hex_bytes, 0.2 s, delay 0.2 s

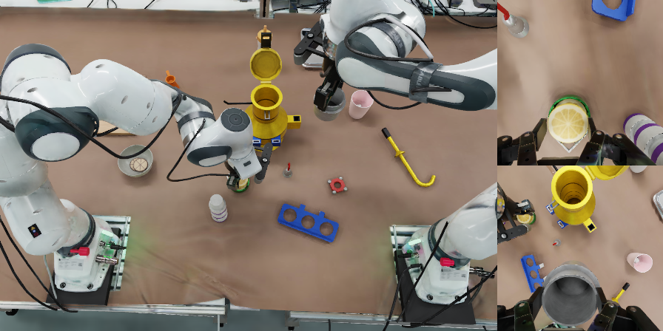R 205 794 580, 1 100 0, 58 -1 82, 70. L -42 1109 498, 1 100 1, -28 2 -96, 57. Camera 1158, -1 90 44, 100 1 0

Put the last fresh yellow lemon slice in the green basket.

800800800800800800A4C8008008008008008002C4
